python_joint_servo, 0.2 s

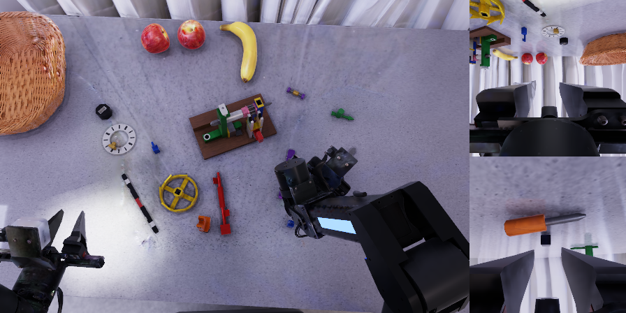R joints 21 121 44 17 52 54, 378 -247 29, 57 -61 -55, 74 67 1, 30. L joints 25 34 9 -3 29 13, 256 283 190, 91 -9 -40, 10 100 0, 35. Camera 156 -5 766, 34 -1 -94, -3 -100 0
right.servo_j([0.365, 2.110, 0.760, 0.292, 0.911, 0.944])
right.gripper.move(0.030)
left.servo_j([0.438, 0.592, 0.157, -0.044, 0.498, 0.232])
left.gripper.move(0.035)

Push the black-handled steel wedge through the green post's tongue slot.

right.servo_j([0.329, 2.152, 0.767, 0.370, 0.887, 0.876])
right.gripper.move(0.031)
